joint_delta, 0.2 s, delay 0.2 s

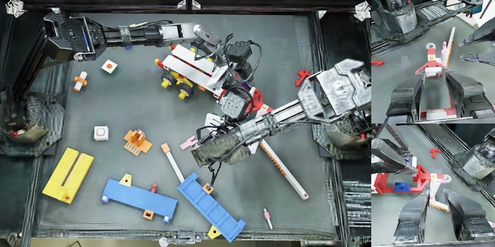R joints 19 29 -1 -25 118 137, -20 -169 134, 62 -63 -47, -57 -77 27, 22. L joints 20 38 -18 -69 50 90, 64 -169 128, -51 -71 -48, -83 56 5, 28. Camera -362 5 993, 35 0 -93, 1 -100 0

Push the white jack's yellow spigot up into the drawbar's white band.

R500500500500500500499 L490508493512498514472
